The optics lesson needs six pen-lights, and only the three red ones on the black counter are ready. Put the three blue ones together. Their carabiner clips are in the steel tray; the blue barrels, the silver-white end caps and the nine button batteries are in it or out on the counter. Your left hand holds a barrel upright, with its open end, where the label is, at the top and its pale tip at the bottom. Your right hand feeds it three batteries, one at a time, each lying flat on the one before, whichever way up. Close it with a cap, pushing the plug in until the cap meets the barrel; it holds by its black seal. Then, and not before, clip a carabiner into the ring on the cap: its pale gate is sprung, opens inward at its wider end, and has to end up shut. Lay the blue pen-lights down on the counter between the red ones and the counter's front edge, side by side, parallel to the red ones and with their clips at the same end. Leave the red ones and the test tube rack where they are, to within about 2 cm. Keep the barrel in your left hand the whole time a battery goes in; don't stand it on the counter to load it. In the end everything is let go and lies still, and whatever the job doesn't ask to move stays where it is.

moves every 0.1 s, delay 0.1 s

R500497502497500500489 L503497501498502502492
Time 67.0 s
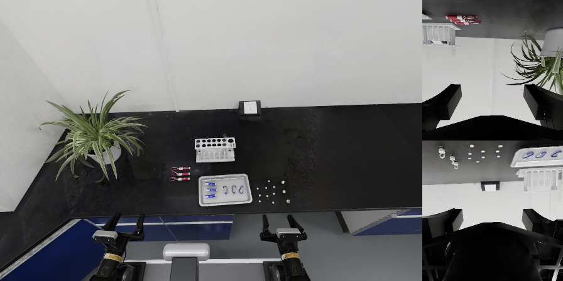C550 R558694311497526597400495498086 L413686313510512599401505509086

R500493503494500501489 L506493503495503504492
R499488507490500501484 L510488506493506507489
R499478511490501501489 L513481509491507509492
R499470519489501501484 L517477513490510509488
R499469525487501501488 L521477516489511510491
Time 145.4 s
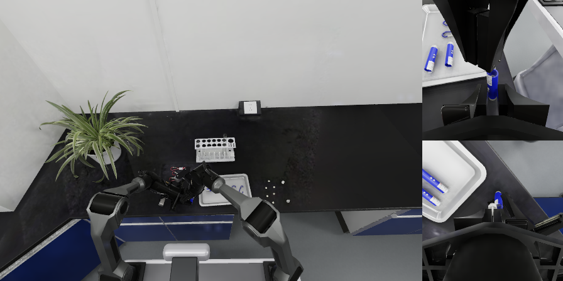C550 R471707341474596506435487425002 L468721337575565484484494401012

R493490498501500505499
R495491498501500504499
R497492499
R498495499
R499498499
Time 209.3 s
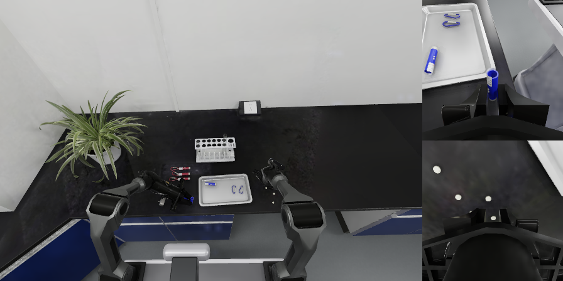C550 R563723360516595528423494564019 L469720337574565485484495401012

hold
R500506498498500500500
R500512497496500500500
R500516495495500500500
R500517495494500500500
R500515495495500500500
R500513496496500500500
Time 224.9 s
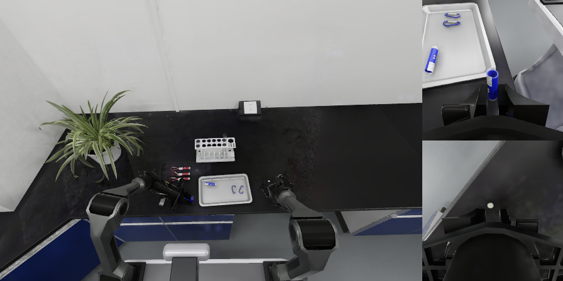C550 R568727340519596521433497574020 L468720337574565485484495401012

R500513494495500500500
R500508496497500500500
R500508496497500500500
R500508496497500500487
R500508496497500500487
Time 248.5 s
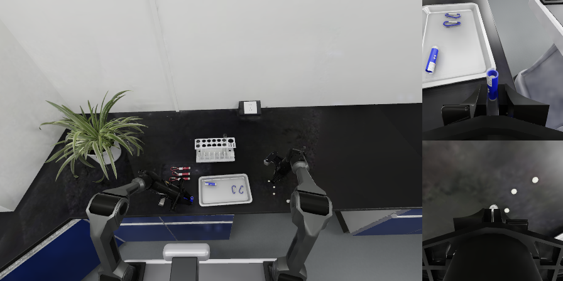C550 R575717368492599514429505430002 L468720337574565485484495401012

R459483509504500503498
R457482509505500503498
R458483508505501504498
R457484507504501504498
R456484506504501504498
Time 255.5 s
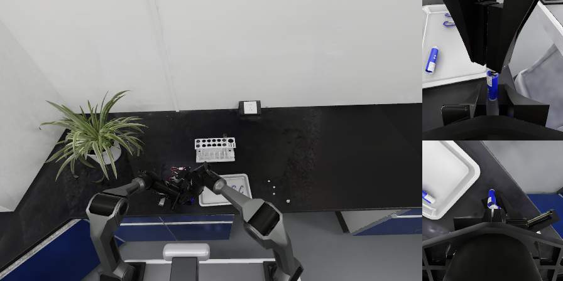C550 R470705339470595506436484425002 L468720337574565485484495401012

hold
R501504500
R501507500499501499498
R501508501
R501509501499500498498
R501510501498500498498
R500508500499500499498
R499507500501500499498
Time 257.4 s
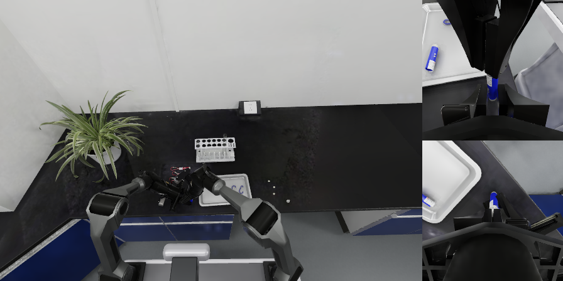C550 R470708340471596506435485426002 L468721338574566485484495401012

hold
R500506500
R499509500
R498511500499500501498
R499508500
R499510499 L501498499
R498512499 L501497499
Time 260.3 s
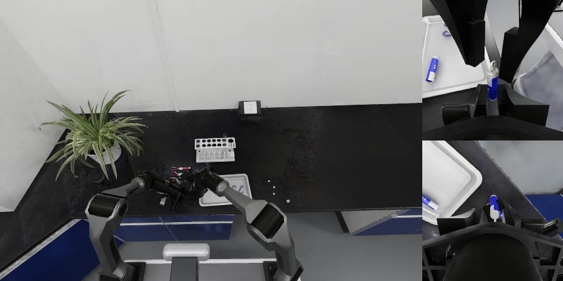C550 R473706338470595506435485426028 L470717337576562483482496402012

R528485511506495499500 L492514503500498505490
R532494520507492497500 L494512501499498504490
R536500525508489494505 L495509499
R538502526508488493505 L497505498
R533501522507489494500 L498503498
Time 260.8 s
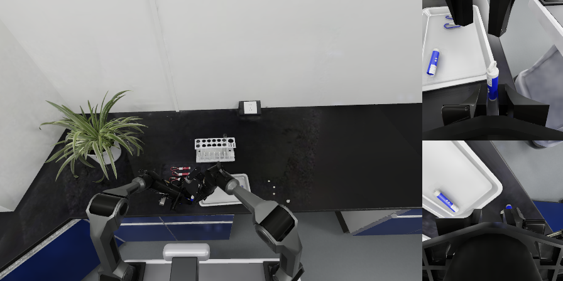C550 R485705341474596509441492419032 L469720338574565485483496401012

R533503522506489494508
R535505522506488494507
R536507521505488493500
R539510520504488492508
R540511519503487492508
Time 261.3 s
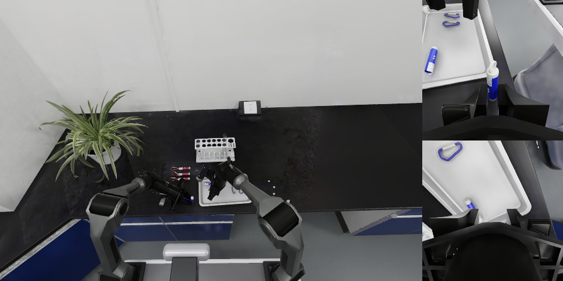C550 R498709349481597511455502411041 L469720337574566484484495401012

R539510518503487492500
R540511516502487492508
R541511514501486491508
R538510512501488492500
R534509509500489493500
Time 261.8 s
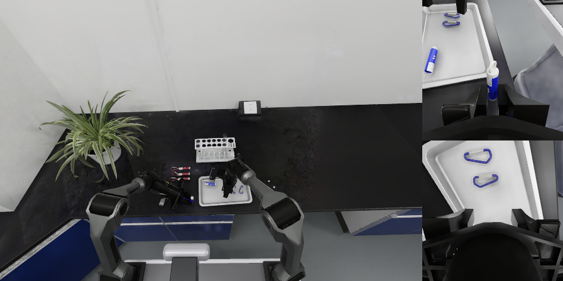C550 R513715355489599511472507404054 L469720337574566484484495401012

R530508507500490494500
R526506505499492495500
R523505504499493496500
R517502503499495497500
R514503501499496497500
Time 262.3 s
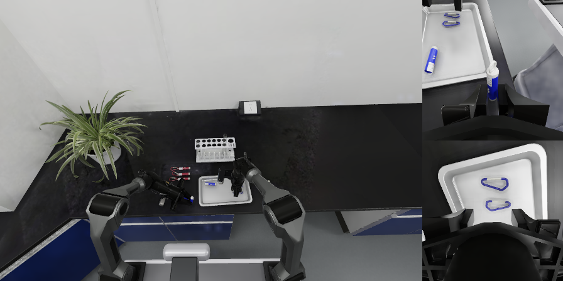C550 R522719358493599509484508402054 L469720337574566484484495401012

R512503501498497497500
R512504501498498497500
R512504501498498497500
R512503501498498498500
R512502501498497498500
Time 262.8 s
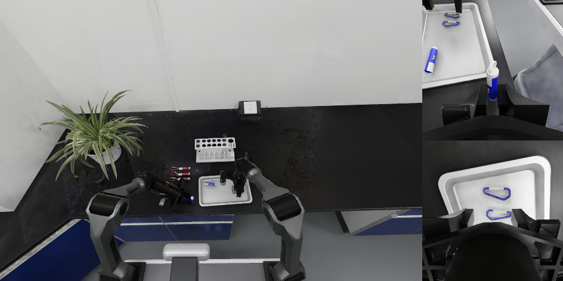C550 R525722358496600507488507401054 L469720337574566484484495401012

R510500500499498498500
R508498500
R507497500
R506497499
R506497499
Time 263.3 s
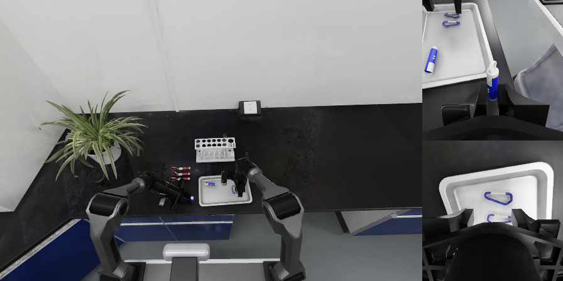C550 R526723359496600507490506401054 L469720337574566484484495401012

R506497499
R506497499
R504497499
R502497499
R500497499
R500498500
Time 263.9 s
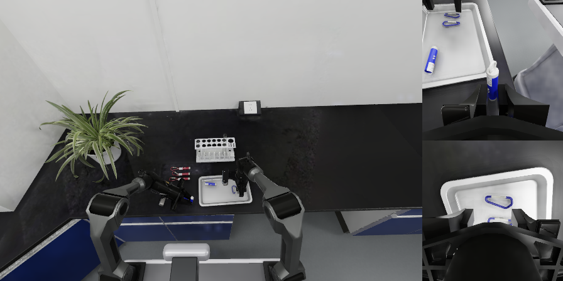C550 R528723359497600506490506401054 L469720337574566484484495401012

R500497500
R499497501
R499498501
hold
hold
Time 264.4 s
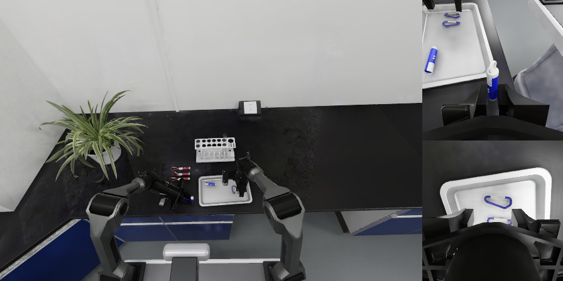C550 R528722358497600506490506401054 L469720337574566484484495401012

R491505499498500500500
R482512497496500499500
R479518496495500498500
R479523494494501498500
R487517495496501499500
R493510497
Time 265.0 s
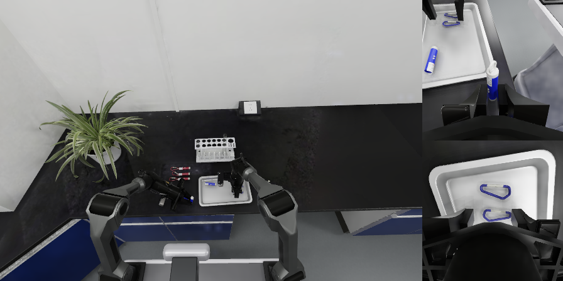C550 R523726358498600503491503400054 L469720337574566484484495401012

R497505499
R497505499
R497505499
R497505498
R498504499
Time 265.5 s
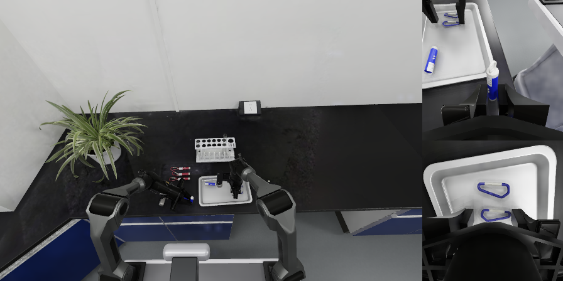C550 R522727357499600501490501400054 L469720337574566484484495401012

R498502499
R499506499499500499500
R500510498497500499500
R501508498498500499483
R501507498498500499483
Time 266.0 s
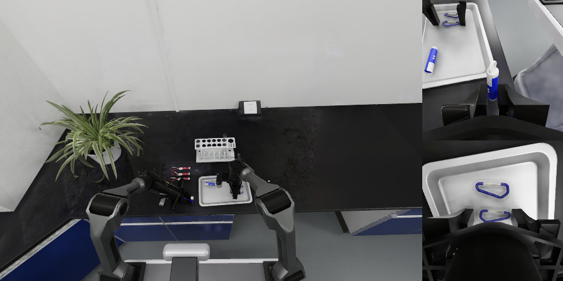C550 R521729357500600500490500401050 L469720337574566484484495401012

R501507498499500499492
R501506498499500499494
R501506498499500500494
R502506498499500499494
R501506498499500499504
R501506498
R501506498
R501506498
R500494501502500501500
R499483504505500502500
R496484509504499502500
R492485514504499501500
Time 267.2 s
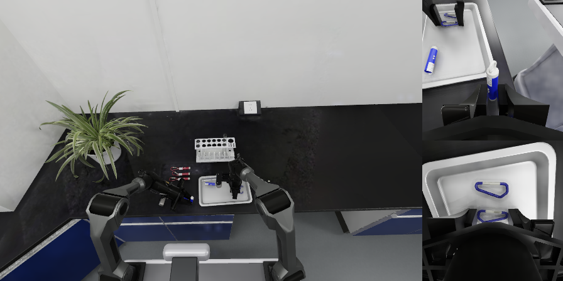C550 R521728357499600500490500401044 L469720337574566484484495401012

R493487513503517502500
R496490506501535503500
R499492501499554504500
R499492501499563504500
R500491502499569505500
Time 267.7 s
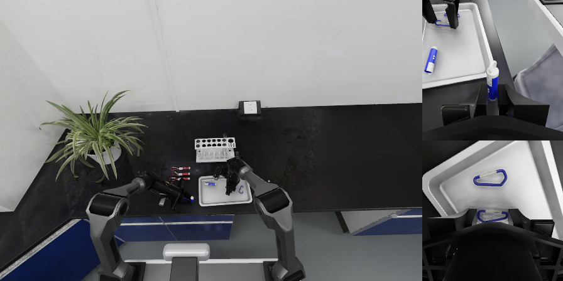C550 R519727360498600503461502408044 L469720337574566484484495401012

R500491502500570505500
R499491502500571505500
R499491502500571505500
R500491502500572505500
R500490502500571505500
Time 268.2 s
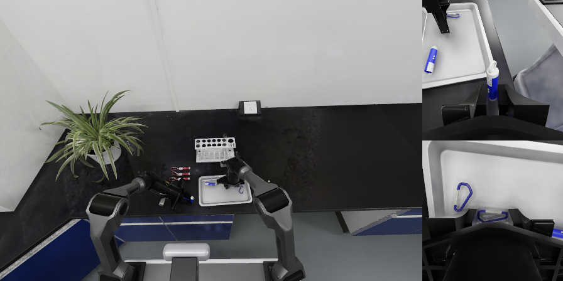C550 R519727360498600503400498493044 L469720337574566484484495401012

R500491502500571505500
R500491502500571505500
R500491502500571505500
R500491502500572505500
R500491502500561504500
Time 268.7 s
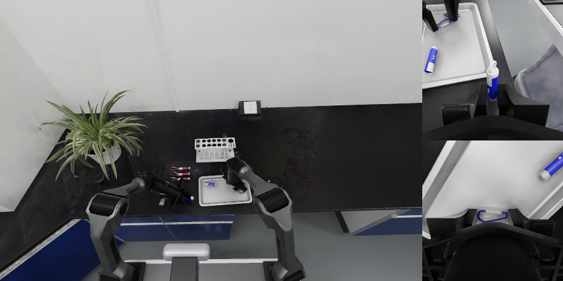C550 R519727359498600504442496581044 L469720337574566484484495401012

R500490502500550504500
R500496501499529502500
R501503499498514500500
R502506498498505499500
R502505498498502499500
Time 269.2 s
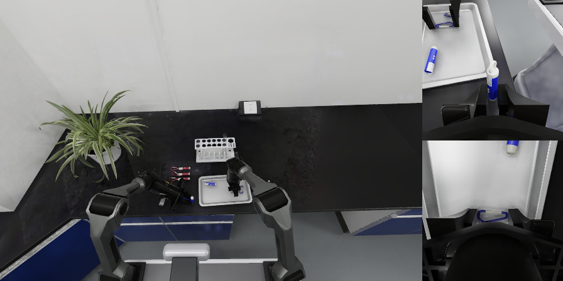C550 R518729359499600503491497600044 L469720337574566484484495401012

R502504498498501499514
R502504498498500499513
R502504497498500499508
R502504496
R502504496
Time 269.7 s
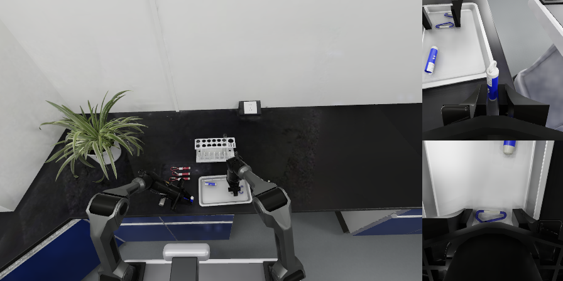C550 R518728360499600503492497600056 L469720337574566484484495401012

R502504496
R503504496
R503504496
R502497498500500500500
R501490499501500501500
R500481502503500501495
R500472504505500502495
R499474506505501502491
R499478509504501502493
R499484510503501501500
R499486509
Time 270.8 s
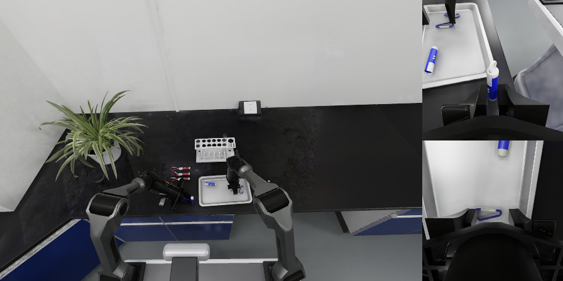C550 R517725362498600506493494600046 L469720337574566484484495401012

R501489506502486499494
R502491503502471498494
R502491502503455497491
R502490502503446496493
R502491502503442495492
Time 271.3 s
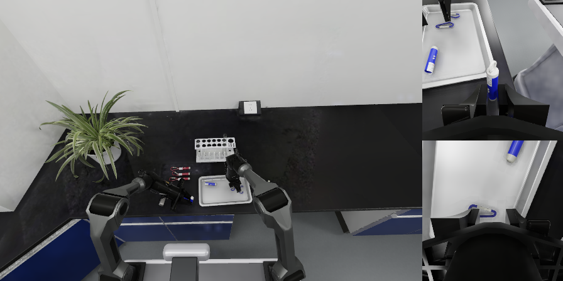C550 R517724363498600507461493592036 L469720337574566484484495401012

R502490502504441495495
R502490503504440496500
R502490503504440496500
R502490502504440495500
R502490503504440495500
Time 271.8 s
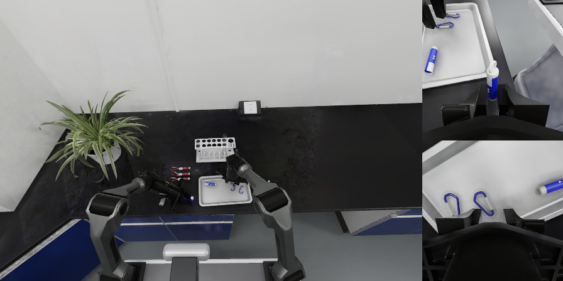C550 R517724363497600506406495533030 L469720337574566484484495401012

R502490502503449496500
R502490502503457497500
R502490503503474499500
R502490503502487500500
R502490503502496500500
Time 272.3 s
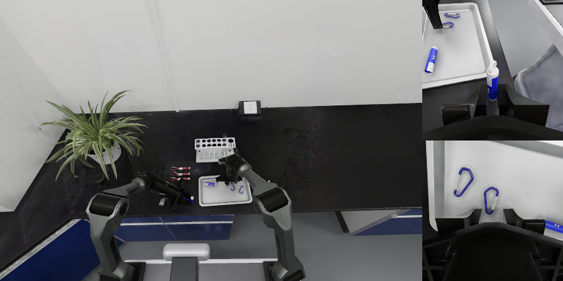C550 R518724363497600505404498473030 L469720337574566484484495401012

R502490503
R502490503
R501490503
R501491503
R501491503
R501493502
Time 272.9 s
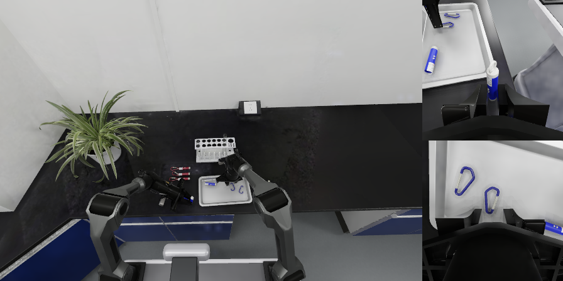C550 R518724363497600505404499471030 L469720337574566484484495401012

R501495502
R501497501
hold
hold
hold
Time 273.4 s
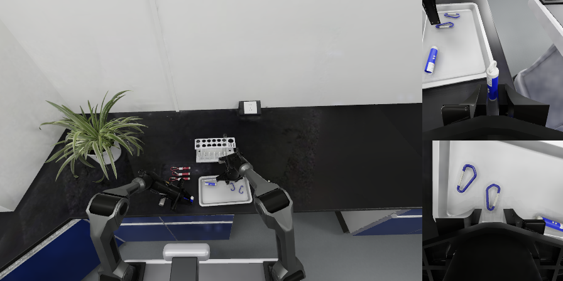C550 R518722364497600507404499471030 L469720337574566484484495401012

hold
R500507499498499499500
R501514499496497498500
R501519499495497498500
R502523498495497498500
R501518498496498499500
R500512498
R500508498
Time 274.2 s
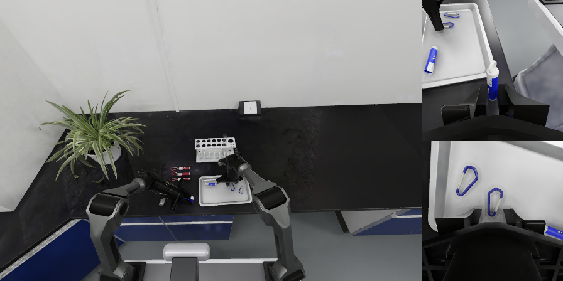C550 R519726363498600502405499468030 L469720337574566484484495401012

R500506499
R500506498
R500506498
R500510497497501499500
R500513496497501499500
R500510498497501499477
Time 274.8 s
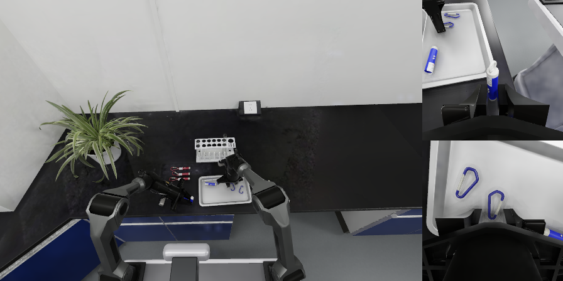C550 R519728363499600501405499467030 L469720337574566484484495401012

R500506499498501500477
R500506497498501499490
R500506497499501499495
R501506497499501499494
R500507497498501500494
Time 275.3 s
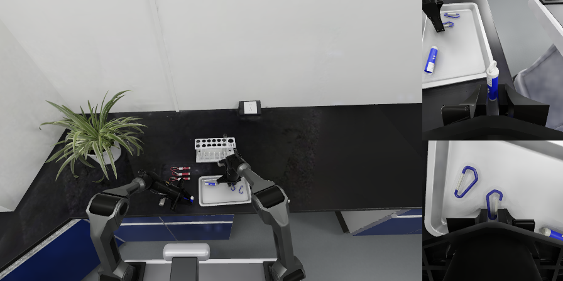C550 R519729363499600501405499467013 L469720337574566484484495401012

R501506496
R501506496
R501506497
R501505497
R500491498502501501490
R498477499505501502490
R492470497506506503490
R484462497508511505490
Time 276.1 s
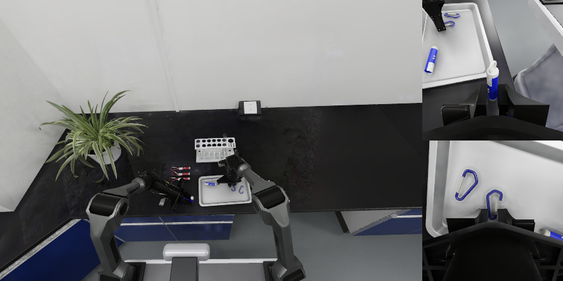C550 R519728363499600501405499469013 L469720337574566484484495401012

R476463495508516506490
R472466492507518507490
R471471490506520507490
R471473490505521508490
R471475490505521508490
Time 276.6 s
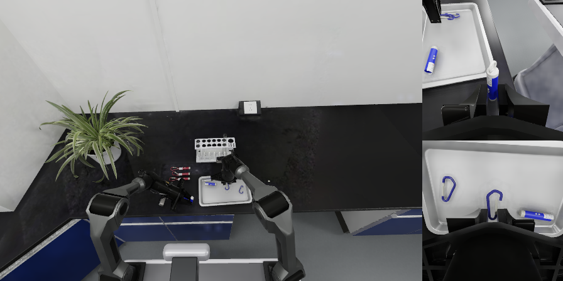C550 R511718360495600509400496492013 L469720337574566484484495401012

R470476490504521508490
R470476489504521509490
R470477489504521509490
R470477488503521510490
R470477488503521510490
